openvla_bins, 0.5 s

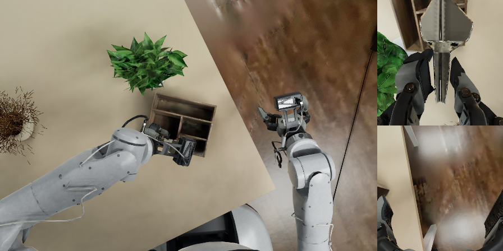R 262 -66 1188, -18 -73 66, 98 -21 3, 121. L -85 37 1126, 22 -11 97, -29 94 17, 20. Camera 1375, 0 -7 -100

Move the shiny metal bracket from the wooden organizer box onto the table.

128 128 128 128 128 128 255 101 167 140 115 163 95 0
